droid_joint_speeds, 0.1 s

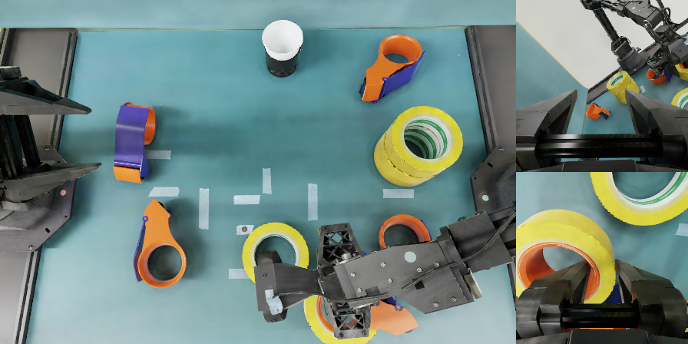R joints 19 16 13 2 64 13, -139 -111 73, 0 -7 -100, 99 11 0, 26. L joints 4 -64 67 61 -8 -23, 2 204 327, -2 -100 1, -79 1 -62, 55. Camera -135 -4 679, 28 4 -96, 1 -100 -4

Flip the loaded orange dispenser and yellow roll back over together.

[0.01, 0.13, 0.01, 0.05, -0.05, 0.03, 1.00, 0.00, 0.00, 0.00, 0.01, 0.00, 0.00, 0.11]
